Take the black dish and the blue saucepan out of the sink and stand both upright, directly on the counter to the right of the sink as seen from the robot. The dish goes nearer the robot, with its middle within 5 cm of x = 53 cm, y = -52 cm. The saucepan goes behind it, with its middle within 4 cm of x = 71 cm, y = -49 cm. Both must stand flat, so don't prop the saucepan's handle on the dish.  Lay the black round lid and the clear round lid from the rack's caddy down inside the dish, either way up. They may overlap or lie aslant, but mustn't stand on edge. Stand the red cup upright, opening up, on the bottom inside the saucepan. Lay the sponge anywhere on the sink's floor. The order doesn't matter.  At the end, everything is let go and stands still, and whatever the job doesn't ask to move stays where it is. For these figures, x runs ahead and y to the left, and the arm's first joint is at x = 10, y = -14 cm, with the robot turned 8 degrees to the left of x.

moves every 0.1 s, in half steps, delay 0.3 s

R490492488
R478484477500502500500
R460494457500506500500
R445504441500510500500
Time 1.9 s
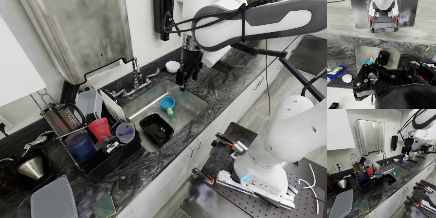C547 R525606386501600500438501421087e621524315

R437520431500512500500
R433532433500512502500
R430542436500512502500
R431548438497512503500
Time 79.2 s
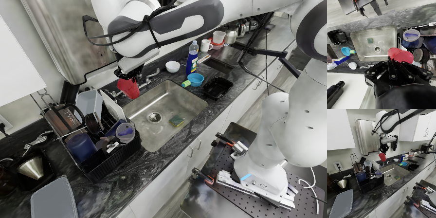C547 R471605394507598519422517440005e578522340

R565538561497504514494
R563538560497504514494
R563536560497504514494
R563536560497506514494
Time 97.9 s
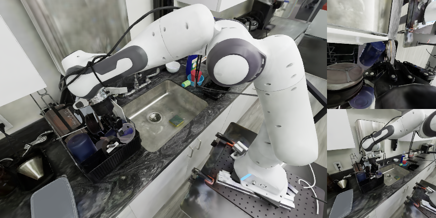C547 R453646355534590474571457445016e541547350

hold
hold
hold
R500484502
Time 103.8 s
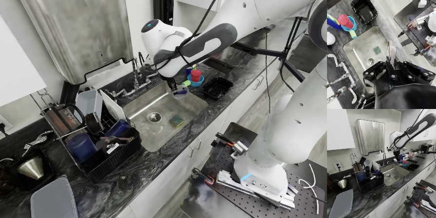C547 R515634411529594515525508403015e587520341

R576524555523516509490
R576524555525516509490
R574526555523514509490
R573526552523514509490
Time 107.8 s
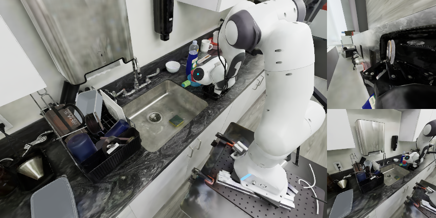C547 R594677486556559558459581458015e574543384

R500512490495496505490
R500510490495496503490
R502508490495496503490
R502506492
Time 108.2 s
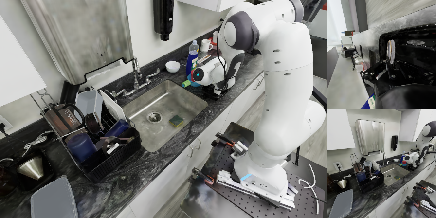C547 R594678486555560558458580457015e574544385

R502504492
R502500492
R499500494
R499498496
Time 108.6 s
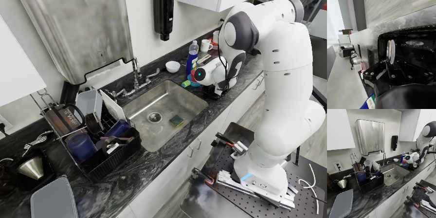C547 R594679486553562558458579455015e574544385

R498496498
R498496500
R498496500
R498496500
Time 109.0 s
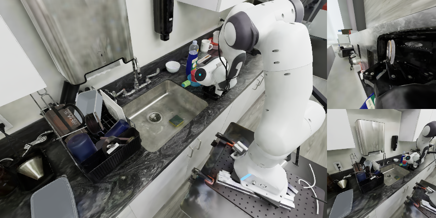C547 R594680485553562558458578455015e574544385

R498496500
R498496500
R500496500
R500496498
R502496498
R502496498
R502496498500500500516
R500496498500500500516
R500496498500500500516
R500498498500500498509
hold
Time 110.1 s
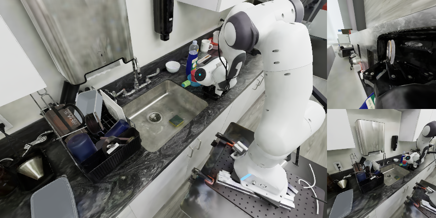C547 R594679485553562558458579455019e574544385

hold
hold
hold
hold
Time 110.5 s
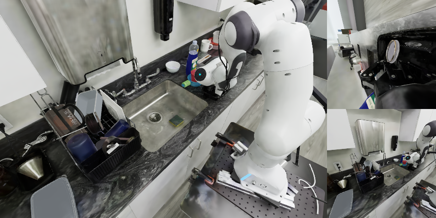C547 R594679485553562558458578455031e574543385

hold
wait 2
R488488489
R476474477
R460458459500500502500
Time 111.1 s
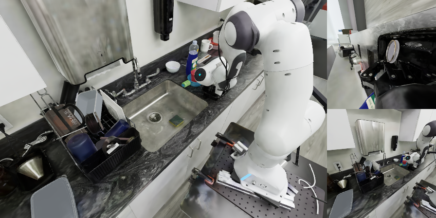C547 R594679485554562558458579455031e574543385

R450446444
R443444433497500505500
R440446426494500507500
R439452424494498509500
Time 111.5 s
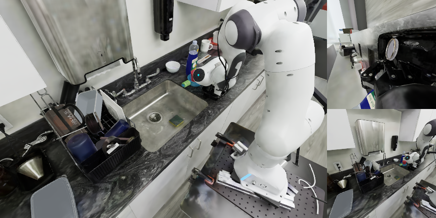C547 R591676483553561559459579455031e574541382

R439454422493498513500
R439456424492496517500
R439458424492494519500
R436458425492492521540
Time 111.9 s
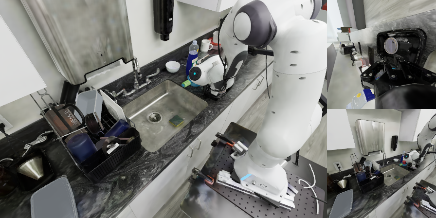C547 R581669474550563560457578454031e575534373

R432460424491492523540
R430462424491492523540
R428462425491492523540
R428464425491492523537
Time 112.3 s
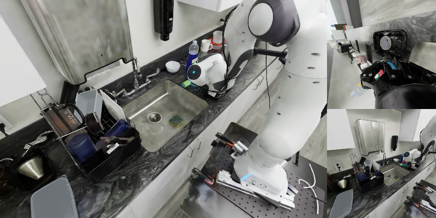C547 R572664465543567560453574451037e580528365

R426464427492492521529
R426462427492492521520
R425462429492490521511
R425462429492490521500
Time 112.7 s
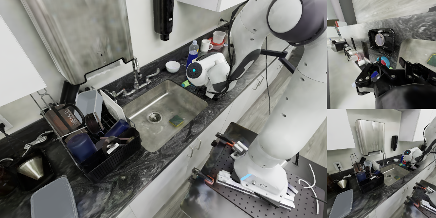C547 R562659455535572561449569448071e585524356

R427462429492492521500
R427460429492492521500
R427460431492492521500
R427460431492490521500
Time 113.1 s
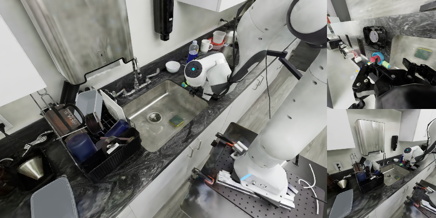C547 R552655445526575560446563444087e590521348

R426460433493490521500
R424460433494490519500
R424460433494490519500
R424460433492490521500
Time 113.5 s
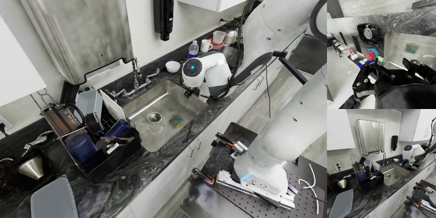C547 R542650435518579559443557441087e595520342

R424460433492490521500
R424458433493490521500
R424458433493490521500
R424460433493490521500
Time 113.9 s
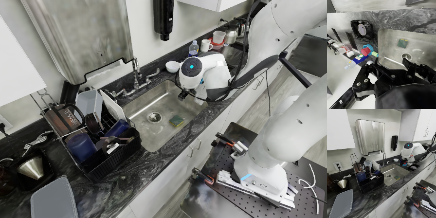C547 R532646425509581558442552437087e599519336

R424460433493490521500
R422462434493490523500
R422462434493490523500
R422462432493490523500
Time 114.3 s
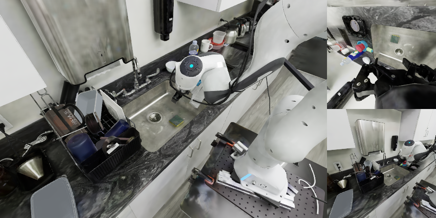C547 R522641416500582557440546434087e604519332

R422462432493490525500
R421464430493492525500
R421464430493492525500
R421466430491494523500
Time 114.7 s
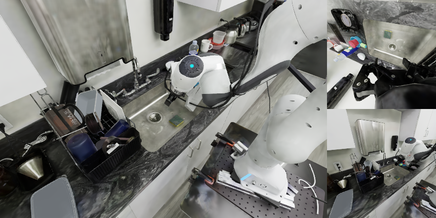C547 R512636406490583555440539430087e607519329

R421468430492496521500
R419468430494496519500
R415466431494496519500
R410468432494496519500
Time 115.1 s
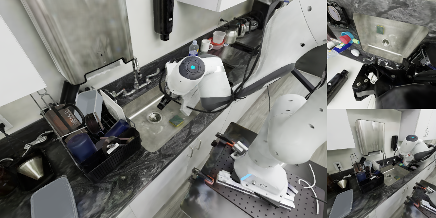C547 R502633396480583552441532426087e609520328

R408468431492496519500
R406474431492496519500
R405480429492496521500
R403488426490494520500
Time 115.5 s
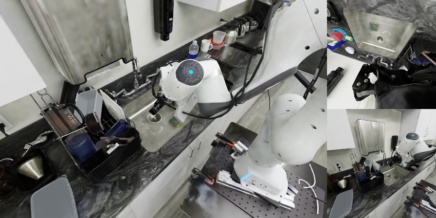C547 R493629385473582551441528424087e609520327

R401492426490494520500
R401496428490492520500
R398496429492492521500
R398500429492492521500
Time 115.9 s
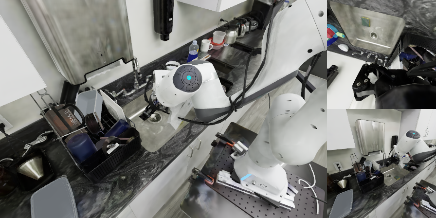C547 R484626375465580548442522422087e607520326

R397502429492492521500
R396506431490492520500
R394510432490492518500
R395516437488492518500
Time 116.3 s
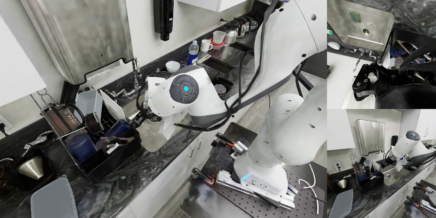C547 R474626364457578546443516419087e602519327

R397520437488492518500
R400522442488494516500
R407522447487494514500
R424516461487496512500
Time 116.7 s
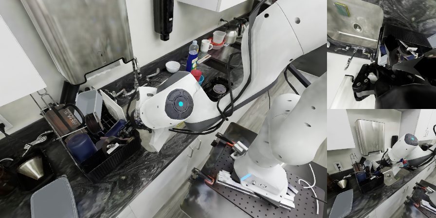C547 R464627354449574544445511417087e594519328

R433514467490496510500
R440512473490496508500
R445510472490496508500
R446510476490498508500
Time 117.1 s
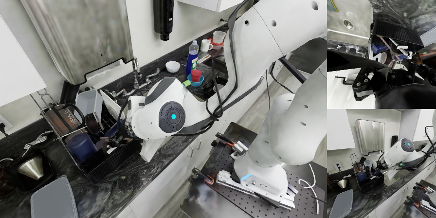C547 R455630347444572541447507415087e586520331

R449510479491498506500
R453512482492498507500
R456510485493498505500
R459512489493500505500
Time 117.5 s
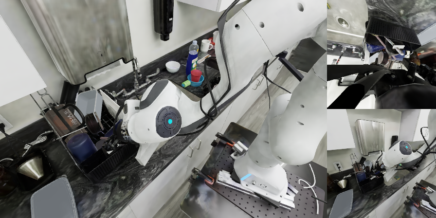C547 R451631345441571539449504414087e582521332

R461514492493500505500
R462512494493500503500
R466508495493500503500
R470504496493502503500
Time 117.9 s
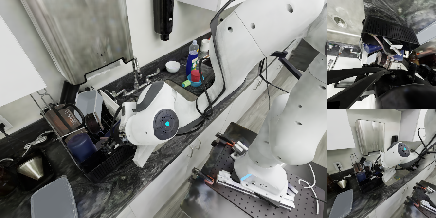C547 R449632343440570538449503414087e579522333

R473502494495502503500
R475502495495502503500
R477502495
R478502497
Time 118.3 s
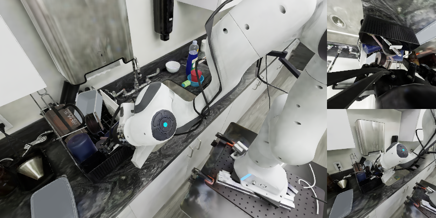C547 R447633343440570537450503414087e577522334

R486504499
R491502502
hold
hold
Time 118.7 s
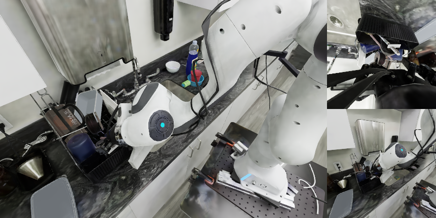C547 R445633342439570537449501414087e575523335

R504498499
R504498499
R504498499
R504498501
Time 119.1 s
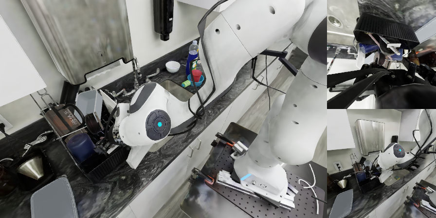C547 R444634343439571536449500414087e574523336

R504498501
R504498501
R504498501
R504498501
R501514504500504500500
R499530506500508500500
R500546502500508500500
R501558496
R502562490
R502558488
R501550488
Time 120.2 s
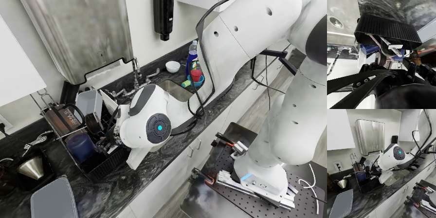C547 R444636344440570539446500416087e573524336

R501544486
R499536487
R499530487
R498522489
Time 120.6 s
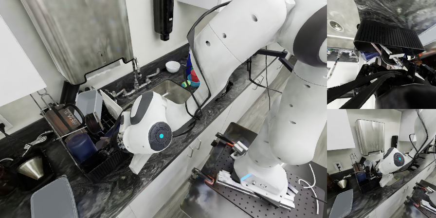C547 R446644344440570539446500416087e569525338

R496518491
R496514491500500498460
R496512491500500498460
R495510493500500498460
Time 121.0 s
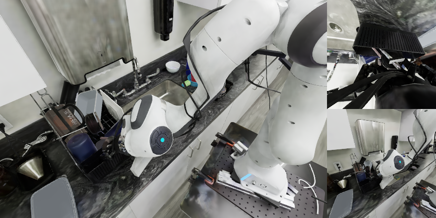C547 R446647343440570539446500416087e567526338

R500514502498502498460
R500514500498502498460
R500514500498500498460
R500514500
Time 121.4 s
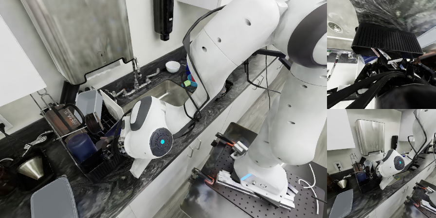C547 R446647342440570539446500416075e567526338

R500514500
R500514500
R500514500
R491502492
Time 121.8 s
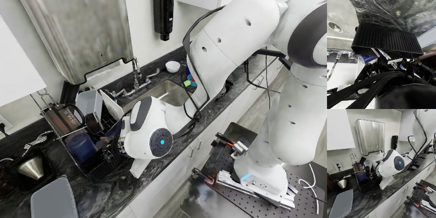C547 R446647342440570539446500416075e567526338

R483492486
R474478478
R466466468
R458448465
R455434464
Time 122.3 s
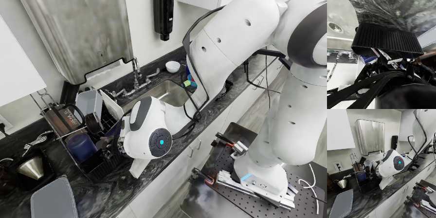C547 R446647342441570539445500417075e567526338

R453408470500494502490
R458388485
R468386497
R478388506503494503490
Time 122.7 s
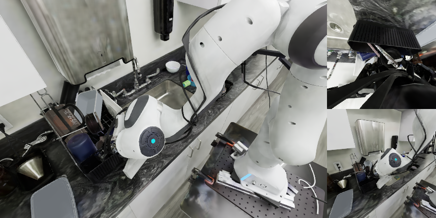C547 R442642340442571540444500417075e567526337

R491414504503494503490
R500440502
R504460501
R504468499
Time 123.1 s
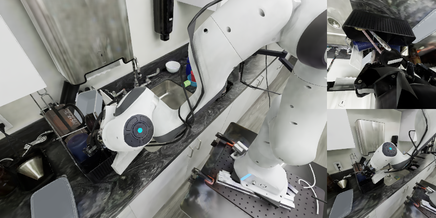C547 R436631339442572539444500417075e569525336

R504470499
R504472499
R505478497
R507490495
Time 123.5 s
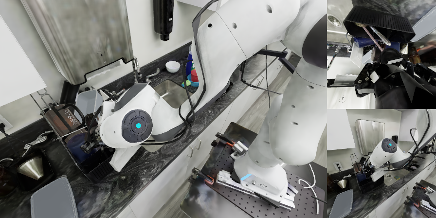C547 R435628340442571539444501417075e571524335

R507500495
R507504497
R502506498
hold
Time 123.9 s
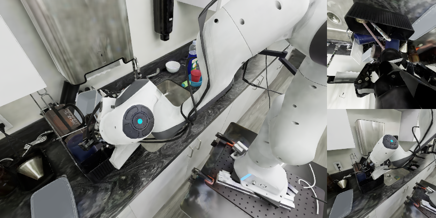C547 R436624340440570539446501416075e573524335

hold
hold
hold
R514490511497502497490
